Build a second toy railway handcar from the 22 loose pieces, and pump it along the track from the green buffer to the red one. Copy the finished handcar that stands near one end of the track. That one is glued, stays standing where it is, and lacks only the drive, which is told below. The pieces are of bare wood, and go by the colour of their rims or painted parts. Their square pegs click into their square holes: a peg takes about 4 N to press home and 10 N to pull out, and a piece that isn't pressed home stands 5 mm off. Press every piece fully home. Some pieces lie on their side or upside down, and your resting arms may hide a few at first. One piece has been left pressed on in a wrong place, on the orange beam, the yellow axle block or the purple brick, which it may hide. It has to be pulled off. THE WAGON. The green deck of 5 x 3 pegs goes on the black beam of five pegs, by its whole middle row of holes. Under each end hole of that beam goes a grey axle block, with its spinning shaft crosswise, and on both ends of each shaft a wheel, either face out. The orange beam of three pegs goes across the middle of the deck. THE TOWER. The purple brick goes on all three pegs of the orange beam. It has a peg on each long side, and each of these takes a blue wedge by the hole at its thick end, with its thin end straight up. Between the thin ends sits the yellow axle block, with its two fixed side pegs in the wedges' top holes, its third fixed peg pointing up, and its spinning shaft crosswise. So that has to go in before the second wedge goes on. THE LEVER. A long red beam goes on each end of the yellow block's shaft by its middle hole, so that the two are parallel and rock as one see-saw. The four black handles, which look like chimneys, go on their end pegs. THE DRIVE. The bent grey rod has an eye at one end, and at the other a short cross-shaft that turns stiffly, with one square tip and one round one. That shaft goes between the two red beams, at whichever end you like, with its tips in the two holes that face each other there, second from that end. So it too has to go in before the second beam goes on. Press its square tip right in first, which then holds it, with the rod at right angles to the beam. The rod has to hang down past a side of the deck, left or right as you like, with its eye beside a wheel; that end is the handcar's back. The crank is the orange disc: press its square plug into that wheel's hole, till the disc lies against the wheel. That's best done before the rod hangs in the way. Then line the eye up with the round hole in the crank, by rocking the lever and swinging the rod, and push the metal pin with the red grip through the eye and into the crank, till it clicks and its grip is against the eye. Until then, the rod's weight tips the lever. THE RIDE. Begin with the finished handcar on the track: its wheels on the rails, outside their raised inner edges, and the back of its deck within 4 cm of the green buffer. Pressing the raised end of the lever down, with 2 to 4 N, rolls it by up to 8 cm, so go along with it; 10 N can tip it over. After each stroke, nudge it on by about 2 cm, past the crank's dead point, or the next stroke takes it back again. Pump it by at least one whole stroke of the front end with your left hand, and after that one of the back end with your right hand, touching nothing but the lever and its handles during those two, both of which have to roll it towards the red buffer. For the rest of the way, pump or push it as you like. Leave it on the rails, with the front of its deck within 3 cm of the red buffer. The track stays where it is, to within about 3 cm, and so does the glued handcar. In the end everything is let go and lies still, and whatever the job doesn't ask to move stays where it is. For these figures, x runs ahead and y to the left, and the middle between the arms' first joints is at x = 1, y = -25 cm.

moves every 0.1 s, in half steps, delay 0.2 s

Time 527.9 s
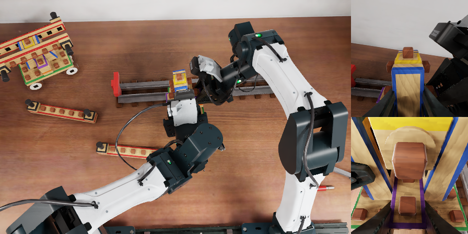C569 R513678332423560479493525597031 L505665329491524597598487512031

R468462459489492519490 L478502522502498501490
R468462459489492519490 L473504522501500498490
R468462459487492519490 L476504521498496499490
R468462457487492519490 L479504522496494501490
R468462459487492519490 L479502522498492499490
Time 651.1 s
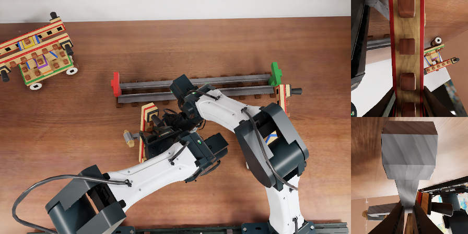C569 R487710306437564457544485412011 L480684310441552562419466452031

R496496501
R497496501
R497496501
hold
hold
hold
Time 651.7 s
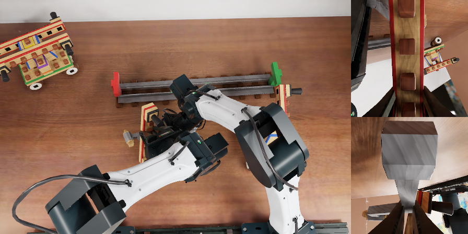C569 R487710306436564457544485412011 L480684310441552562419466452031

R512486496485498488490 L503500499
R525476490470496477490
R523474500468496476490
R521490507471494479490
R517504506472494484490 L504500501
R514508507476496485490 L506500502
R510510508481496489490 L504500501
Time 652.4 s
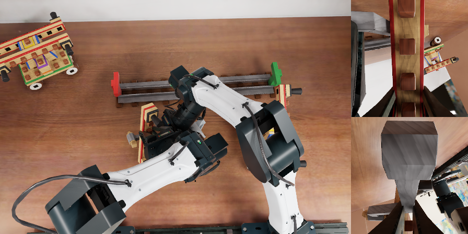C569 R491700304448563442541459418011 L480684309441551562420465452031

R510512508482498490490 L504500501
R508514507484498492490 L504500501
R509516505484498492490 L504500501
R507518505485498495490
R507520505485498495490 L504500501
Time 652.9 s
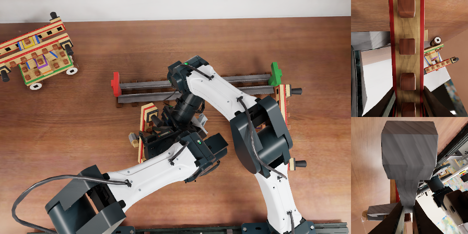C569 R492697305454561436539449423011 L480684309441551562420465452031

R509524503489500496490
R510530501490500499490
R513532500492500499490
R515536499492500497490
R518538496491502497490
